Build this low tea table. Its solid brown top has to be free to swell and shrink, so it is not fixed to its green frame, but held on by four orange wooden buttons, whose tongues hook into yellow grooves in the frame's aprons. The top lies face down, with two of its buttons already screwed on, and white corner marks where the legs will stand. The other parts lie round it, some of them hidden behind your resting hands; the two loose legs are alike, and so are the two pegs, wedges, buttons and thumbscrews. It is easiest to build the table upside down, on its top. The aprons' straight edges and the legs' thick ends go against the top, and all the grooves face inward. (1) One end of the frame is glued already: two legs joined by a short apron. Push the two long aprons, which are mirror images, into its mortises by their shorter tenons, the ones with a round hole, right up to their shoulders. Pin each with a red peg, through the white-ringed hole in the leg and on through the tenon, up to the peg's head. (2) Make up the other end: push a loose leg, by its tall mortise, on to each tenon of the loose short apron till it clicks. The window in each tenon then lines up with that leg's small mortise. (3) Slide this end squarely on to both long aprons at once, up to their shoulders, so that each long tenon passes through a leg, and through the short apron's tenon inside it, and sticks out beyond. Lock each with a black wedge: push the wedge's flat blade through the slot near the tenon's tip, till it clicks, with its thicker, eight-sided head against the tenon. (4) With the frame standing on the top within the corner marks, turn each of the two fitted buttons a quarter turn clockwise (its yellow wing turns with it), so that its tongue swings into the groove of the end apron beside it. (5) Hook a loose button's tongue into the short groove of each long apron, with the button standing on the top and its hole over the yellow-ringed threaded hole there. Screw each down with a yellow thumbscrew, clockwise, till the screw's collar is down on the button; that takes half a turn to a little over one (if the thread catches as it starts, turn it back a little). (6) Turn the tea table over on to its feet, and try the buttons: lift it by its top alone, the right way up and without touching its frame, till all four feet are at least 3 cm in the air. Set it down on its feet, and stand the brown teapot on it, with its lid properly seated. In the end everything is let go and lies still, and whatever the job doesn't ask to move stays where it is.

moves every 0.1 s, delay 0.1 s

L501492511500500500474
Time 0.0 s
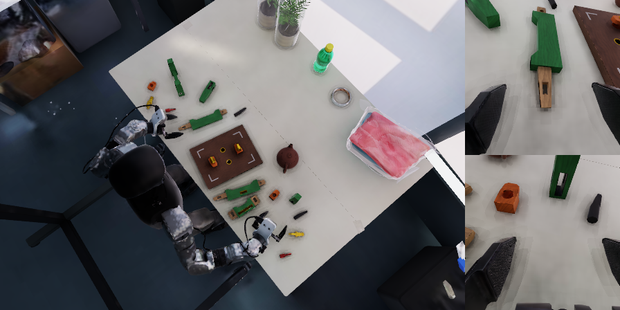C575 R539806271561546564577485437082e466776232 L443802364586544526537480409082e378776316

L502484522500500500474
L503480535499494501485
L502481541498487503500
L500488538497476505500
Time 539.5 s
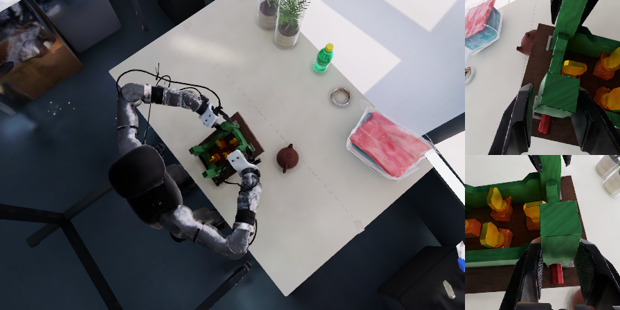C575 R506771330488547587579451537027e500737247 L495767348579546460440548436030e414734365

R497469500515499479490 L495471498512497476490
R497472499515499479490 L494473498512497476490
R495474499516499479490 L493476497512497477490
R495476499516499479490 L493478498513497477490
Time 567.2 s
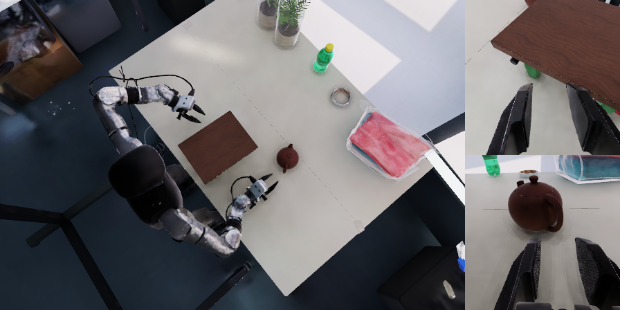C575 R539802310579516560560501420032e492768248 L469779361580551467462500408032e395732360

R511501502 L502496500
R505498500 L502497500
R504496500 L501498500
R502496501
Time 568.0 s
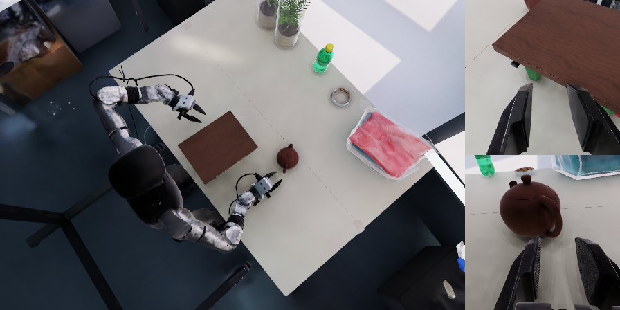C575 R542803312579518558559503419032e493768251 L469778361580550467462500408032e395732360

hold
hold
R504500502500501500485
R508500504500502500485
R510502506500501501491
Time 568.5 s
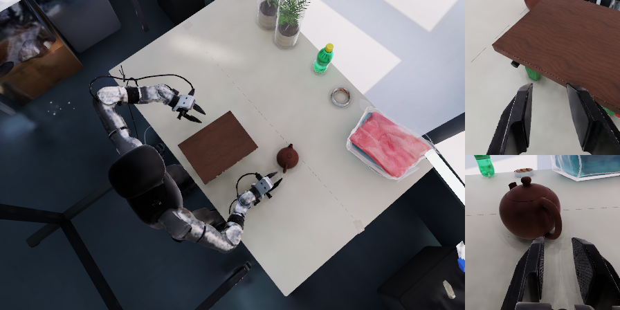C575 R543803312580517558558503419022e493768251 L469778361580550467462500408032e395732360

R509503506
R509503504
R507503504
R506503504
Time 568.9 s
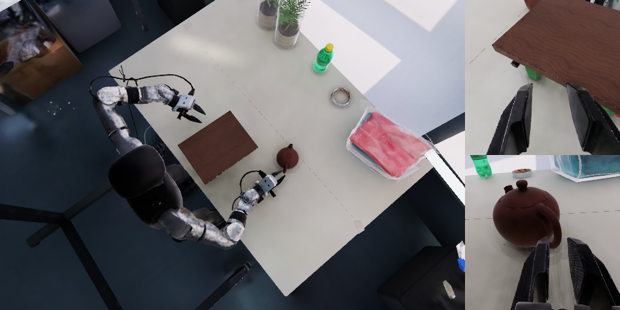C575 R547803314580518557558503419017e493769254 L469778361580550467462500408032e395732360

R506503505
R506502505
R504502503
R502502501
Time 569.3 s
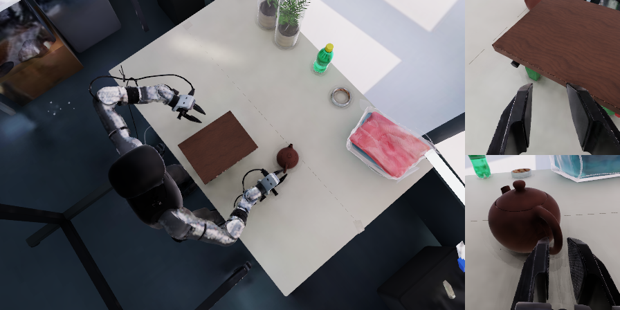C575 R549804316580518557558503418017e493770256 L469778361580550467462500408032e395732360

hold
hold
hold
R499500502
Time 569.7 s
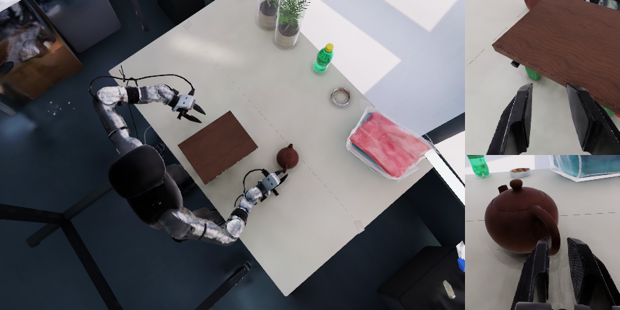C575 R549804316580518557558503418017e493770257 L469778361580550467462500408032e395732360

hold
R499500501500500500483
R499500500500500500483
R499500500500500500492
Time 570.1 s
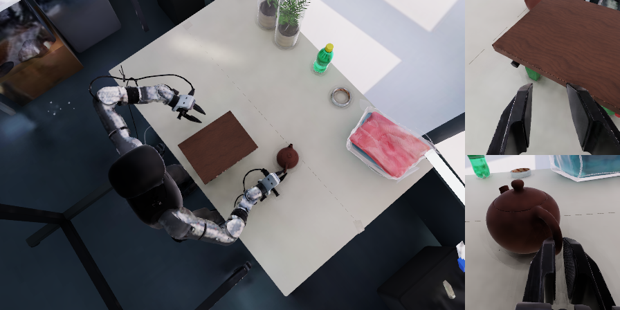C575 R549804316580518557558503418009e493770257 L469778361580550467462500408032e395732360

R499500501500500500492
R499500501500500500492
hold
hold
